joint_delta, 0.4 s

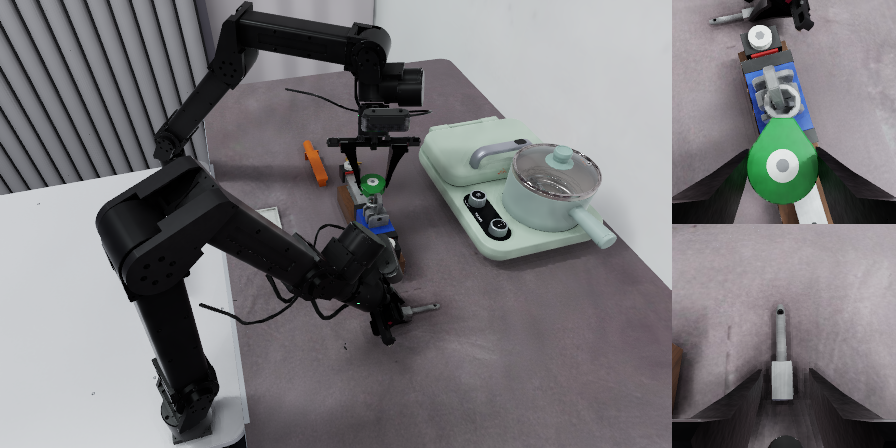R joints 21 94 36 10 18 19, 363 -216 15, 70 -5 -72, -8 -100 -1, 34. L joints -29 133 128 -78 29 75, 381 5 123, -13 -48 -87, -96 27 0, 50. Camera 136 -619 687, 19 68 -71, 96 -27 -1

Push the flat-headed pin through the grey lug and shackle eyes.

R501502502503494495470 L500500500500500500489
